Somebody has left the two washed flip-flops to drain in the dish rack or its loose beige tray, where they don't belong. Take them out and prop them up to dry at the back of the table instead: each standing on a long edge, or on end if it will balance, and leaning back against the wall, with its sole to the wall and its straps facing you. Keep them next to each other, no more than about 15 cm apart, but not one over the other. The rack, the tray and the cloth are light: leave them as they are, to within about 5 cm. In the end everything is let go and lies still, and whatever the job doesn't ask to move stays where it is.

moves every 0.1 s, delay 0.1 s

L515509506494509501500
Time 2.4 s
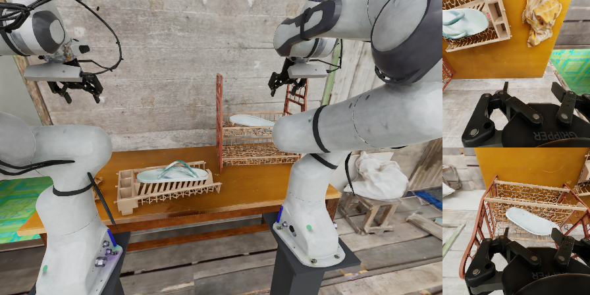C523 R564537475493588547402502482088e575492325 L375539439491589544401498484088e412491295

L530518512488518502500
L546528519481527501500
L556533525476532500500
L560534529473533498500
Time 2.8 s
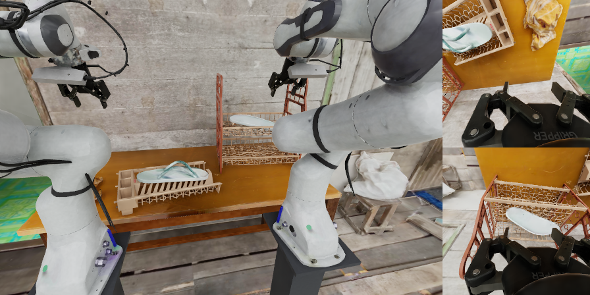C523 R564537475493588547402502482088e575492325 L383544440495593536400495501088e407487299

L561534532472533496500
L561535532472534495500
L559536532473534494500
L558538530474536493500
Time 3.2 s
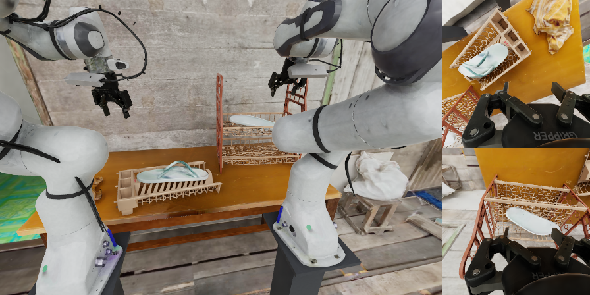C523 R564537475493588547402502482088e575492325 L401556446504599511406500535088e398473320

L557539529475537493500
L556540526476538490500
L557541524476537489500
L555543520477535486500
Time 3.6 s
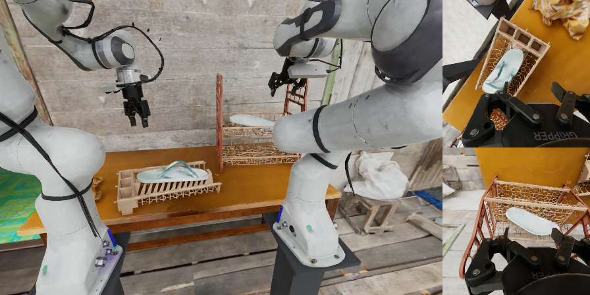C523 R564537475493588547402502482088e575492325 L418568452509598484426518565088e399466348

L553546517477533485500
L546551508481527486500
L540555499484521488500
L530551491489514492500
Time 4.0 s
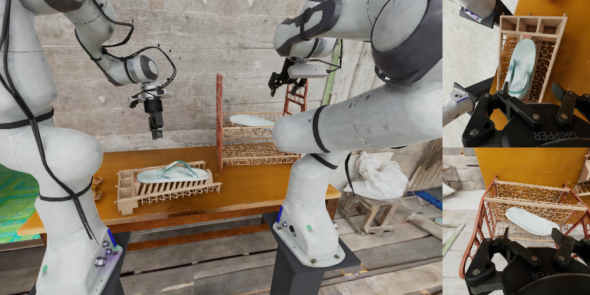C523 R564537475493588547402502482088e575492325 L433583454511591460453540579088e407467374

L522544486493508494500
L515525491498504495500
L510510496500502496500
L506500498501500496500
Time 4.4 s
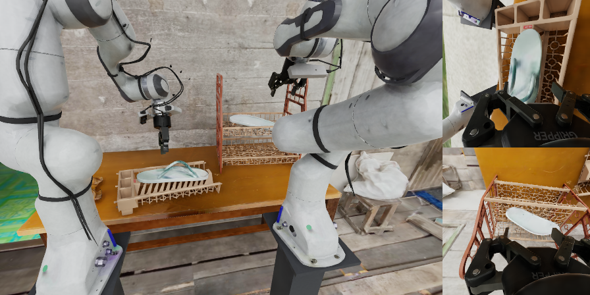C523 R564537475493588547402502482088e575492325 L438597451510587451462549579088e412471385

L505497498501500496500
L505497498501500496500
L505497498501500496500
L504497498501499497500
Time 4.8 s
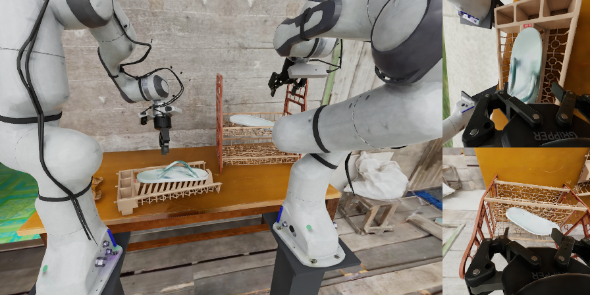C523 R564537475493588547402502482088e575492325 L439598451511587451463549579088e412471386

L502497498
L500498498
L499498498
L499499498
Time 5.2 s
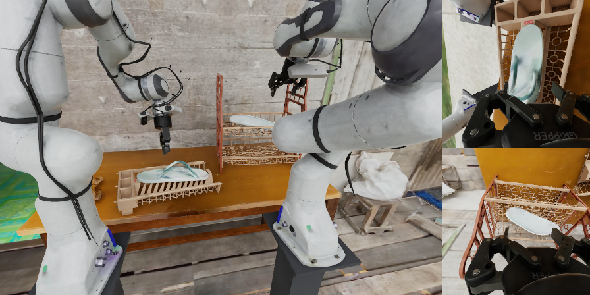C523 R564537475493588547402502482088e575492325 L440597451513587452464549579088e412471385

hold
hold
hold
hold
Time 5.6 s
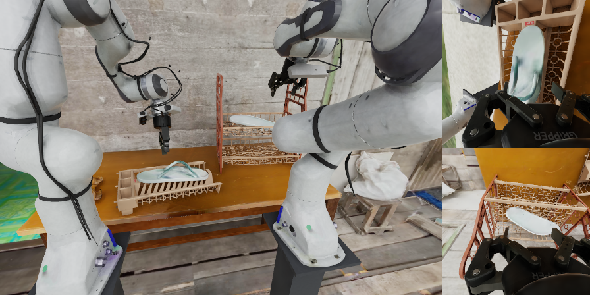C523 R564537475493588547402502482088e575492325 L439597450513587452464549579088e411471384

hold
L502518494
L505535487500501499500
L506544481
L508547478
L507540482
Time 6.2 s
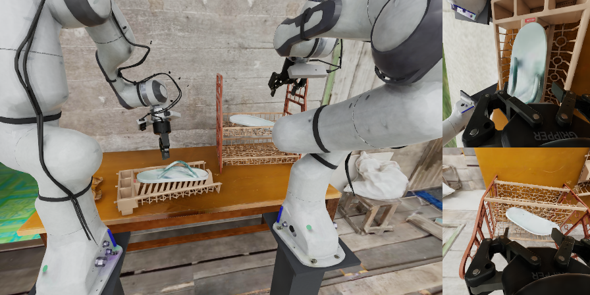C523 R564537475493588547402502482088e575492325 L440604447514587453464549580088e412471385

L507532487
L506520493
L505511498
L504506501
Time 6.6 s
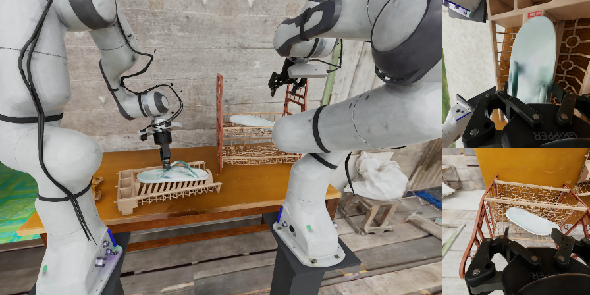C523 R564537475493588547402502482088e575492325 L441612442514587452464549579088e414472387

L504504502
L504504502
L504504502
L504504502
L503504502
L502503502
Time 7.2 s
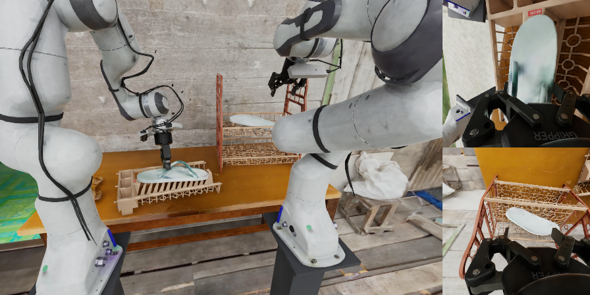C523 R564537475493588547402502482088e575492325 L441613442514587452465549580088e414472388

L501502502
L501501502500500500460
L500499502500500500460
L500498502500500500460
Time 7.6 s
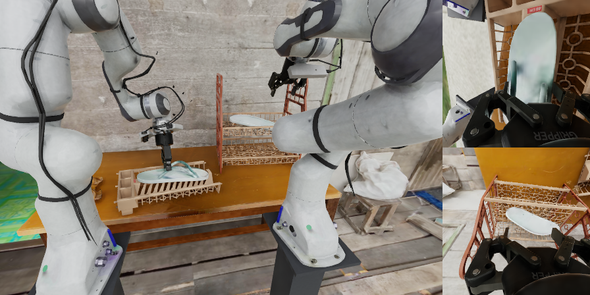C523 R564537475493588547402502482088e575492325 L442614442513587452465549580083e414473389

L499500500500500500460
L499500499500500500460
L499500499500500500460
hold
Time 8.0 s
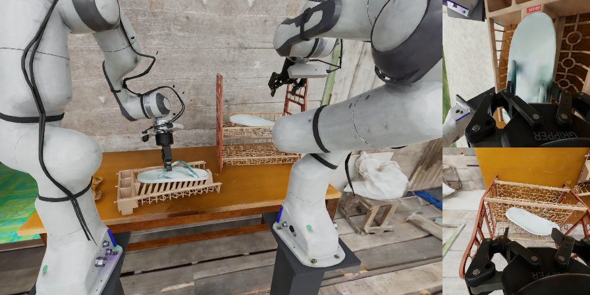C523 R564537475493588547402502482088e575492325 L442613442513587452465549580079e414473388

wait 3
L499491499
L499481499
L499465499
L499449499
L497434499
L495425499
L492441498501499503490
